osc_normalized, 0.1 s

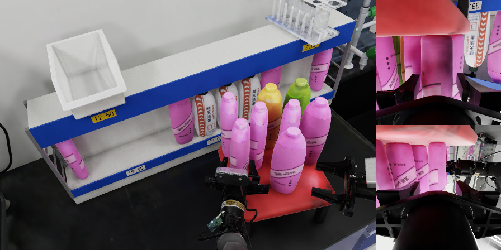R 198 -51 231, 69 72 -3, -72 69 0, 66. L 339 96 221, 81 -59 -5, 59 81 0, 58. Camera -99 369 905, 67 -22 -71, -41 -91 -10

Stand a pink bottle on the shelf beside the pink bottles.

[0.000, 0.000, 0.000, 0.000, 0.000, 0.000, -0.55, -0.002, 0.003, -0.001, 0.001, -0.003, 0.003, 0.21]
